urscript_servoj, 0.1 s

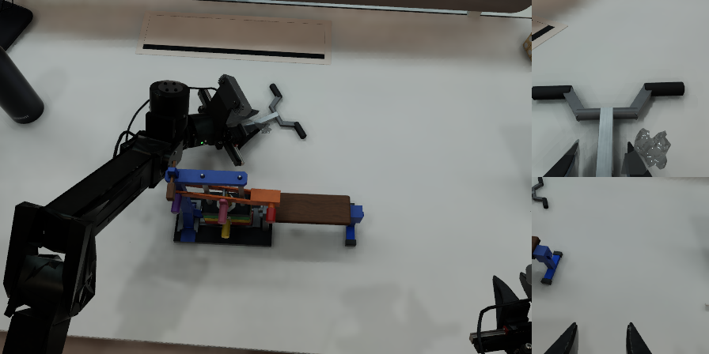R joints -4 45 41 -30 -11 -8, 284 -288 209, 81 14 -58, 17 -99 0, 31. L joints -13 154 116 9 43 24, 614 39 18, 45 -81 -37, -88 -48 -1, 29. Camera 149 0 765, 42 2 -91, 5 -100 0
servoj([-0.0623, 0.7780, 0.7195, -0.5314, -0.1884, -0.1435]) # right
rq_move(166) # right
servoj([-0.2311, 2.6837, 2.0209, 0.1513, 0.7501, 0.4123]) # left
rq_move(172) # left

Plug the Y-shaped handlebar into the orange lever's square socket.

rq_move(165) # right
servoj([-0.2376, 2.6968, 2.0288, 0.1517, 0.7323, 0.3914]) # left
rq_move(169) # left
